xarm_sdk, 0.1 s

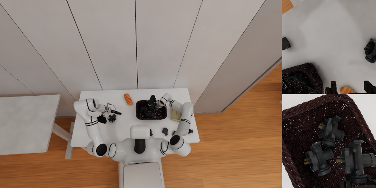R 445 -190 99, 24 8 -97, 87 -47 17, 35. L 371 179 197, 22 -38 -90, 43 86 -26, 62. Camera -190 -2 1444, 51 -3 -86, -5 -100 0
right.set_servo_cartesian([445.0, -189.9, 99.0, 169.8, -10.5, 63.5])
right.set_gripper_position(479)
left.set_servo_cartesian([370.8, 178.7, 197.2, -163.7, 20.8, 159.4])
left.set_gripper_position(845)

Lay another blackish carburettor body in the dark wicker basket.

right.set_servo_cartesian([443.1, -191.7, 70.4, 170.0, -10.2, 63.3])
right.set_gripper_position(0)
left.set_servo_cartesian([371.6, 191.3, 188.6, -168.6, 20.1, 157.6])
left.set_gripper_position(850)
